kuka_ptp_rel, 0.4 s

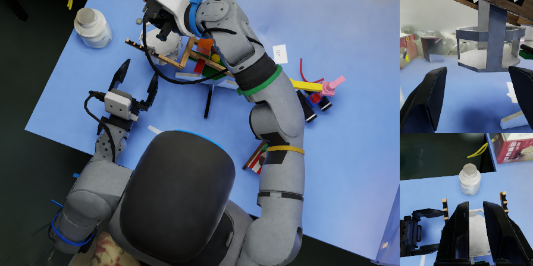R joints -104 -4 33 38 38 59 44, 307 182 278, 8 80 -59, 100 -10 0, 14. L joints 25 18 2 -19 -15 -22 0, 250 198 133, 99 -1 16, 0 -100 -1, 58. Camera -14 -32 1008, 20 8 -98, 36 -93 0

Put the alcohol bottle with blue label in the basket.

R: GRIP(13.6)
L: PTP_REL {A1 -0.71, A2 26.67, A3 21.55, A4 -0.19, A5 -29.97, A6 32.28, A7 -6.45}
L: GRIP(59.6)
